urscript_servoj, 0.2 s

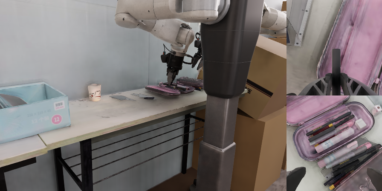R joints -155 -22 148 -132 34 47 49, 281 -283 142, 28 37 -89, 80 -60 0, 82. L joints 1 -75 19 -116 -163 -32 74, 286 -41 76, 26 -3 -97, 25 -96 10, 10. Camera -405 869 315, 68 -69 -26, -71 -70 1
servoj([-2.7117, -0.3868, 2.5791, -2.2972, 0.5853, 0.8285, 0.8606]) # right
rq_move(0) # right
servoj([0.0122, -1.3112, 0.3328, -2.0268, -2.8446, -0.5523, 1.2952]) # left
rq_move(223) # left

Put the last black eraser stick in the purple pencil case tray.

servoj([0.0224, -1.3452, 0.3143, -1.9384, -2.8458, -0.4455, 1.2522]) # left
rq_move(249) # left
